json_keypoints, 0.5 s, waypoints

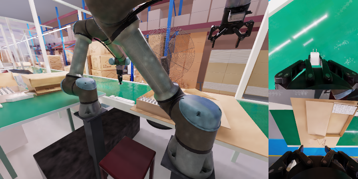R 369 -370 422, 47 -1 -88, 0 100 -1, 87. L 561 515 60, 0 0 -100, -56 -83 0, 34. Camera -347 -287 380, 79 52 -32, 55 -84 -1
{"right": {"points": [312.6, -368.9, 528.4, 368.6, -423.3, 422.7, 369.0, -316.3, 422.0]}, "left": {"points": [561.5, 515.6, 180.2, 545.7, 493.1, 60.3, 576.2, 537.7, 60.1]}}

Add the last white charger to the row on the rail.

{"left": {"points": [525.6, 495.2, 193.0, 519.6, 486.6, 73.0, 530.9, 503.1, 72.9]}}
